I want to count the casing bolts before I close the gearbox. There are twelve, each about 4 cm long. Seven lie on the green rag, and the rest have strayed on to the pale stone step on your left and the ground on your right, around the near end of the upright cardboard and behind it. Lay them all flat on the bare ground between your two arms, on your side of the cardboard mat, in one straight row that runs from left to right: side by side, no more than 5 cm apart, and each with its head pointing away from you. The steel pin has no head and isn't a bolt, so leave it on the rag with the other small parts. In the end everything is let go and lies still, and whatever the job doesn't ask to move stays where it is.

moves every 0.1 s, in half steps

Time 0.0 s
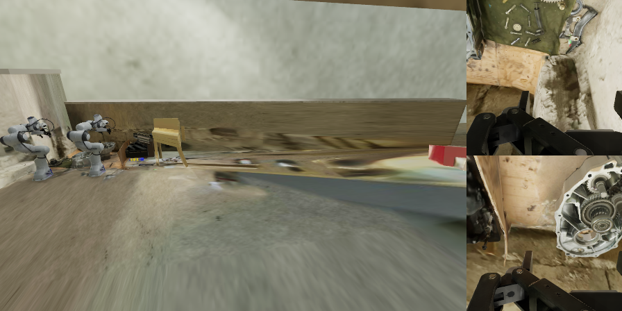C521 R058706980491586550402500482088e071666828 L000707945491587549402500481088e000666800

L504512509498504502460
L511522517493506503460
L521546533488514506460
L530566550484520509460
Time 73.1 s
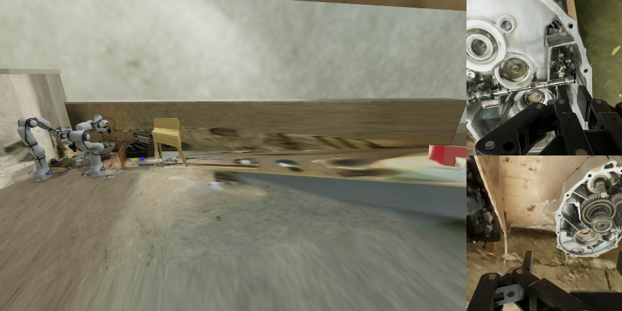C521 R058706980491586550402500482088e071666828 L000764969497600508400496507017e000639868

L369532628488518497500
L368542624488518499500
L364552621490520500500
L367570618490520498500
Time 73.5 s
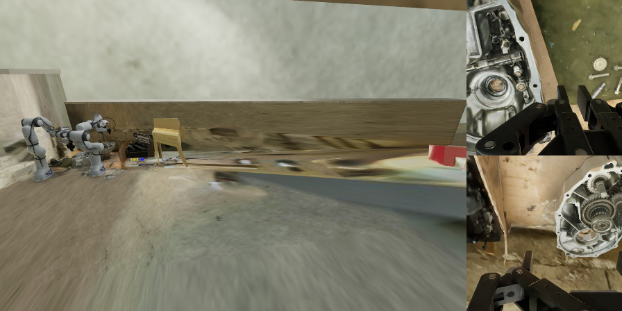C521 R058706980491586550402500482088e071666828 L000767983498600504401498515017e000640880

L367586616492520498500
L378598606492520498500
L387602600494518499500
L406598588496516499500
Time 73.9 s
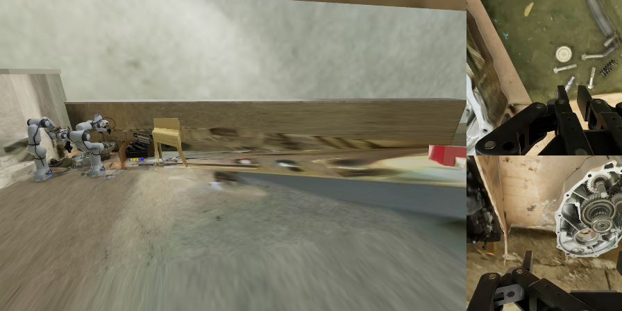C521 R058706980491586550402500482088e071666828 L000777993499600500403499522017e000646895

L421590579498514498500
L445578563500512498500
L460568550500510498500
L477554538501508496500
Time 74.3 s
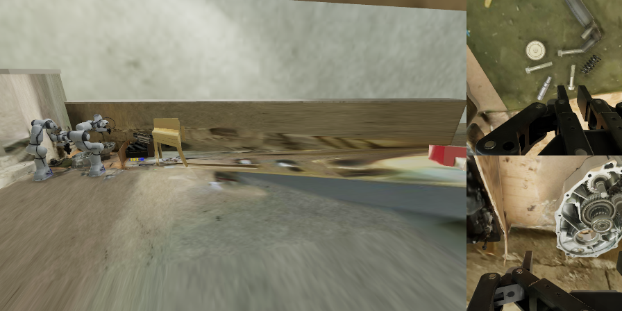C521 R058706980491586550402500482088e071666828 L000786999499600498404499526017e000651905

L487544532503506497500
L490534528503504497500
L490528526503504497500
L490526524503504497500
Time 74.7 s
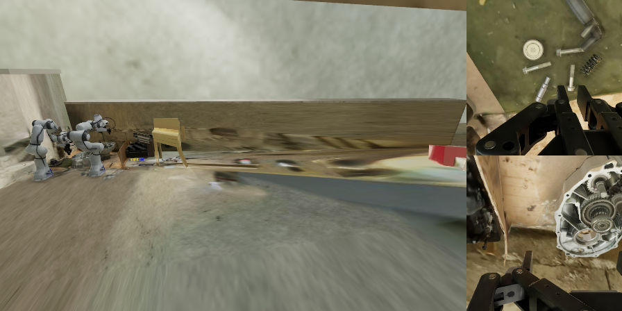C521 R058706980491586550402500482088e071666828 L000788999499600498404499527017e000653908

L490524524503504497500
L490526524503504497500
L490526524503504497500
L489524520
L491520514
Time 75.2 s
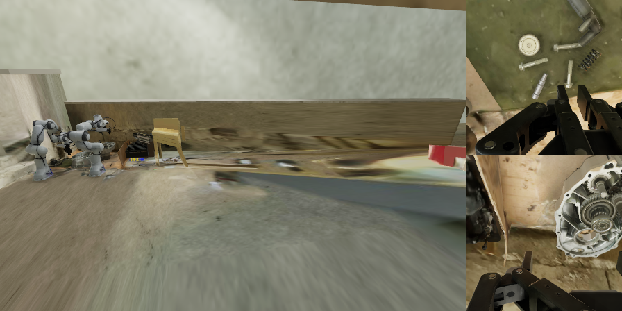C521 R058706980491586550402500482088e071666828 L000790999500600500404500527017e000654909

L496512509
L501502504
L504496501
L503492497
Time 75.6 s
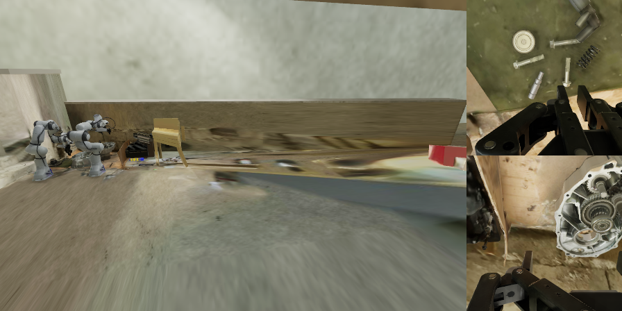C521 R058706980491586550402500482088e071666828 L000792999500600500404500528017e000656912

L501492494
L501492494
L501494494
L501494494
L501494494
L501494494
L502494492
L502496492
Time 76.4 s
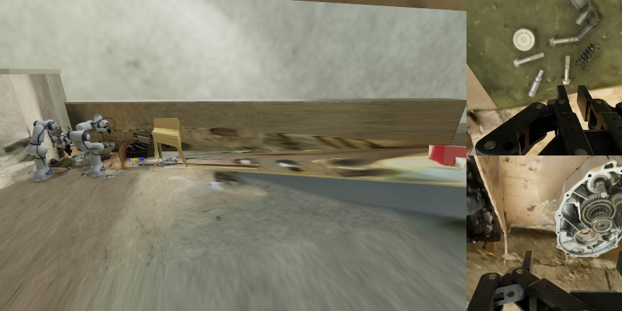C521 R058706980491586550402500482088e071666828 L000791999500600500404500528017e000656911

L502498492
L502500492
L501500494
hold
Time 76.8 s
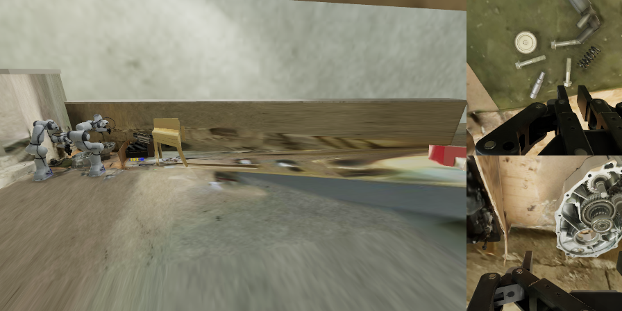C521 R058706980491586550402500482088e071666828 L000791999501600500404501528017e000655911

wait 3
L497520495
L494536490
L494538492
L493546496
